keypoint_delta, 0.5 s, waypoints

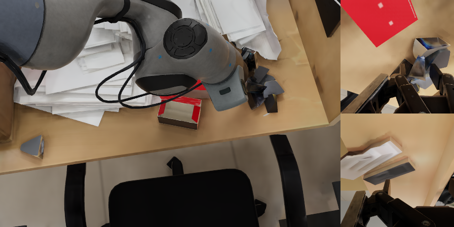R 445 457 410, -6 86 50, -99 2 -15, 87. L 146 822 337, 43 89 13, 46 -34 82, 42. Camera 861, -4 95 31, 100 5 0

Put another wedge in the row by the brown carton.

R500500500504500501496500499 L499499500482514467519487533
